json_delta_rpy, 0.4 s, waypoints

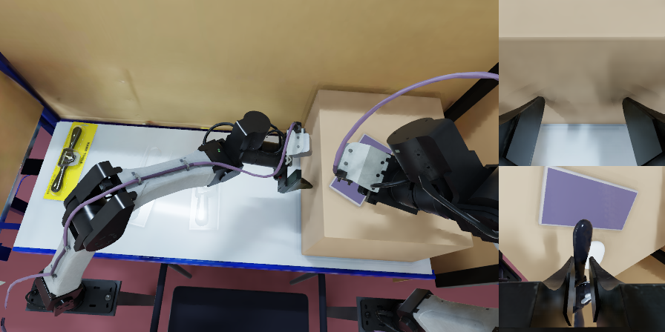R 220 -257 328, 47 19 -86, 87 -26 42, 15. L 319 -149 155, 1 -97 -24, -100 0 -2, 87. Camera 1 -5 860, 40 0 -91, 6 -100 3

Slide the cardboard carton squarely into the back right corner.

{"right": {"position": {"x": -7.1, "y": 26.6, "z": 1.9}, "rotation": {"roll": 0.9, "pitch": -0.6, "yaw": 1.9}, "grip": 0.00}, "left": {"position": {"x": -13.0, "y": -30.1, "z": -0.6}, "rotation": {"roll": -1.0, "pitch": -0.8, "yaw": -1.2}}}
